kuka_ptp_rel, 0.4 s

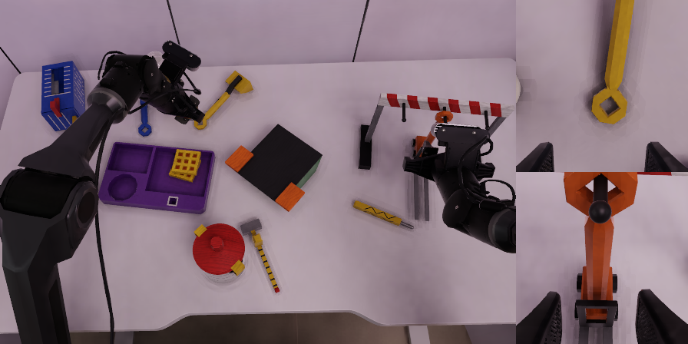R joints 5 95 -32 31 -26 -23, 391 -308 122, 81 -12 -58, -14 -99 1, 35. L joints -12 126 -103 -6 49 25, 512 172 99, 34 -18 -93, -58 -82 -5, 43. Camera -6 7 850, 44 2 -90, -1 -100 -3

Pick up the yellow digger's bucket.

R: GRIP(36.0)
L: PTP_REL {A1 0.58, A2 4.51, A3 -5.54, A4 -3.35, A5 2.18, A6 5.10}
L: GRIP(43.9)
